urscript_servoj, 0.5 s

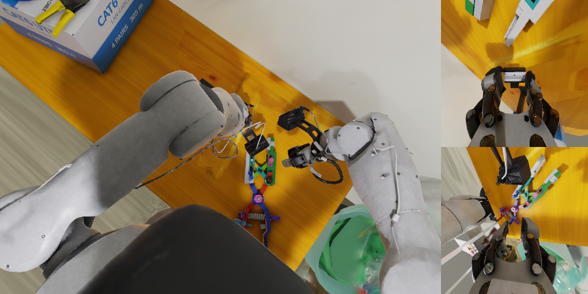R joints 17 -80 -37 -58 43 -37 68, 433 -21 216, -34 35 -87, 85 -27 -44, 26. L joints -23 -104 92 -83 4 -4 6, 474 174 69, 28 -4 -96, -91 31 -27, 43. Camera 182 20 1039, 19 16 -97, 63 -78 0
servoj([0.2966, -1.4022, -0.6471, -1.0079, 0.7433, -0.6465, 1.1847]) # right
rq_move(199) # right
servoj([-0.4087, -1.8238, 1.6086, -1.4491, 0.0681, -0.0666, 0.0988]) # left
rq_move(163) # left

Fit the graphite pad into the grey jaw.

rq_move(200) # right
servoj([-0.5060, -1.8885, 1.4740, -1.6865, 0.3222, 0.2147, -0.1453]) # left
rq_move(189) # left
